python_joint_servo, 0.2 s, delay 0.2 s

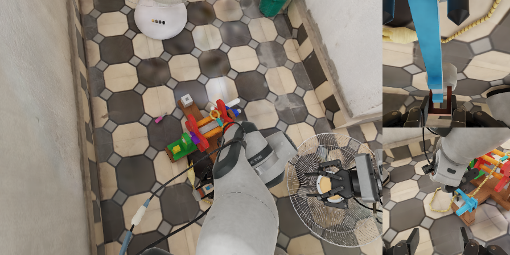R joints -54 -23 0 -152 35 93 -138, 266 -310 273, 17 73 -66, 95 -30 -9, 60. L joints -18 19 -29 -123 25 95 10, 316 5 145, -22 67 -71, -95 -31 1, 33. Camera 308 115 1003, 27 -14 -95, -21 -97 8
right.servo_j([-0.945, -0.393, 0.008, -2.656, 0.607, 1.619, -2.404])
right.gripper.move(0.060)
left.servo_j([-0.320, 0.340, -0.499, -2.144, 0.441, 1.659, 0.177])
left.gripper.move(0.033)

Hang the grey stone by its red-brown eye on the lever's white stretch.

left.servo_j([-0.330, 0.357, -0.495, -2.127, 0.449, 1.650, 0.165])
left.gripper.move(0.000)
